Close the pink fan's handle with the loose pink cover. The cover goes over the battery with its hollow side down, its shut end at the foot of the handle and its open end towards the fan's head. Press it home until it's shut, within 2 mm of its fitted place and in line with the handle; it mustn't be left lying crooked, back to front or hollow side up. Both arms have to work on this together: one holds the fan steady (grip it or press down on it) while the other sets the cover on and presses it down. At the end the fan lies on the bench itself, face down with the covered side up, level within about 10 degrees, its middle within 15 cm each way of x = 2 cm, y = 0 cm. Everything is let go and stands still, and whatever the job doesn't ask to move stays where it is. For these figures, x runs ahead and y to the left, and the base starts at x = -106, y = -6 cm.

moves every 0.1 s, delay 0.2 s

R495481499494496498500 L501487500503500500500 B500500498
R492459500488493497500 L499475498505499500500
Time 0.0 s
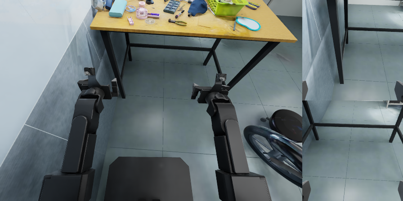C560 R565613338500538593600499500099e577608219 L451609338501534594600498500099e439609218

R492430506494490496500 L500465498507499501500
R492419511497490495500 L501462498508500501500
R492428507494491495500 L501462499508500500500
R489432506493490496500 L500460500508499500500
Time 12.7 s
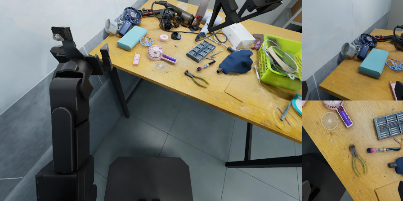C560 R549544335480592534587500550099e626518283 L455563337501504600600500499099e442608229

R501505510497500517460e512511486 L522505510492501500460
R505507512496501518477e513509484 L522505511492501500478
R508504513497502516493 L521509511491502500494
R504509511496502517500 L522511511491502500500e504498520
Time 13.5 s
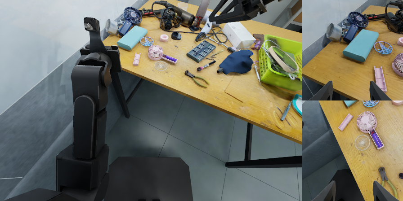C560 R543543340436571528572543555042e631528276 L469569342502529596600501497041e449608241

R504508514496502517500 L521510512491501501500e502495524
R502508512496500517500 L522510512491501500500e498494525
R500508512496500518500 L522511512491502503500
R498509513495500518500 L518513512490501503500
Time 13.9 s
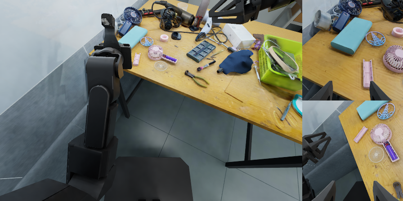C560 R543543344419553525557561555042e631536274 L479572345505541591600498495041e454606248

R496509512495499518500 L517513512490501501500
R496508512496499518500e486536502 L518512512490502500500e500492523
R497509512496499518500e483539501 L512515514490501501500e492491524
R495508512496499520500 L509517515491503502500
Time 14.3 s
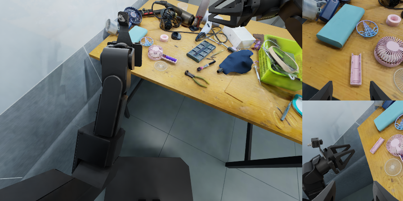C560 R542543348408532522539575554042e628545274 L485577348505554584600499495041e456604256

R498508512496500517500 L499520514490501503500
R499508511496500514500 L496519512491500502500
R498508508496500511500e479533500 L495514512493500501500e486493514
R498508505497500507500e480532499 L495510508496500501500e484494512
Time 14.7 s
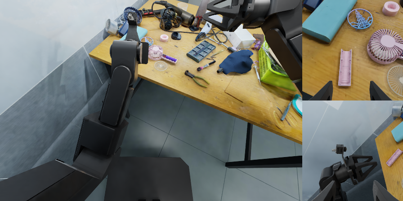C560 R541543352402509519518583553042e622556274 L490582352507563578600499492041e455601262

R496505504498500508500 L493509508497500504500
R499505504498500507500 L497511506496501502500
R499506504498500507500 L499510507495501501500
R498509504497500507500e479526499 L497509507495500501500
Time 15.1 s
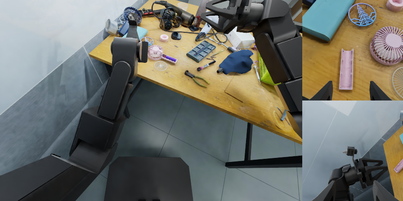C560 R540543353402500518509585552042e616565275 L489584354507566574600499491041e453600265

R498508504497499507500e476529499 L496509508496500501500e488494511
R496505504497500508500 L496509507497500500500e487494510
R499506502498501504500 L494506505498500503500
R501507500 L495505503
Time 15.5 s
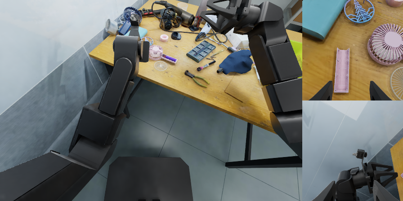C560 R539543355402492517502586551042e611570275 L490586356508570571600498491041e452598267

R500507500 L496503502
R499506500 L495503503
R499506500 L495503503
R499506500 L495503503
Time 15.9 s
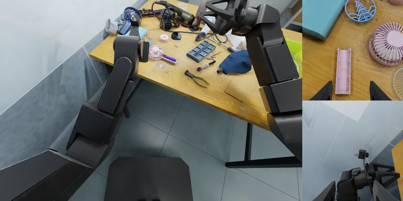C560 R540543355402491518502586551042e610571275 L490587356508570571600499491041e450598268

R499506500 L495503503
R499506500 L495503502
R499506500 L496502502
R499505500 L497501501
R499503499 L498501501
L498501501
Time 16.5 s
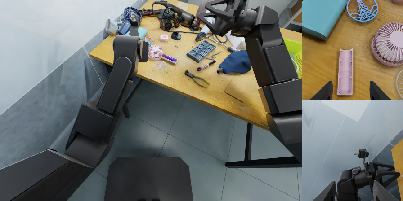C560 R540544355402491518501586550042e610572275 L489587357507570571600500491041e450598269

L498501501
L498501501
L498501500
hold
hold
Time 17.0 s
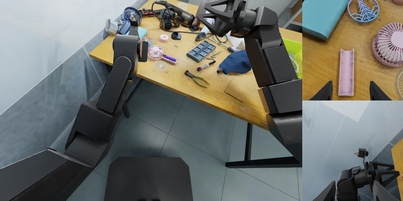C560 R540545355402491518501587550042e610572275 L488587357506570571600500491041e450597269

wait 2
L498511510500500499493
L497518518500500499493
L492522520
L494513512
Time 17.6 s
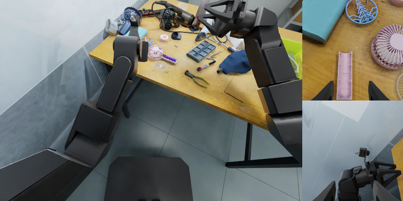C560 R540545355402491518501587550042e610572275 L489590360508570571600499490034e449597269

L495510510e493496506
L497509511e493496506
L496510511
L501510508
